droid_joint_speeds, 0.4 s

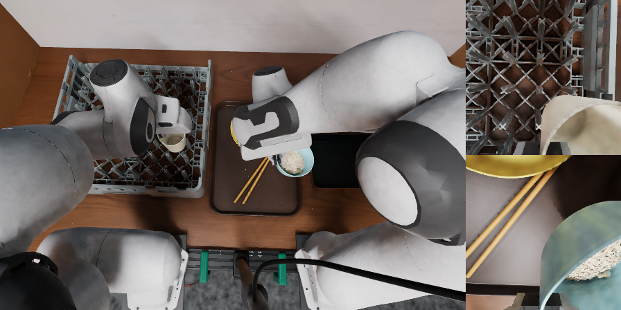R joints 22 8 4 -150 4 125 59, 271 -104 117, -51 -18 -84, 19 -98 9, 3. L joints -3 -24 0 -170 -7 146 49, 318 230 204, 0 -7 -100, 0 -100 7, 3. Camera 15 27 911, 32 0 -95, 0 -100 0

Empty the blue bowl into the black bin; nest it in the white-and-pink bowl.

[-0.51, -0.34, -0.38, -0.18, 0.61, -0.04, -1.40, 1.00, 0.00, 0.00, 0.00, 0.00, 0.00, 0.00, 0.00, 1.00]
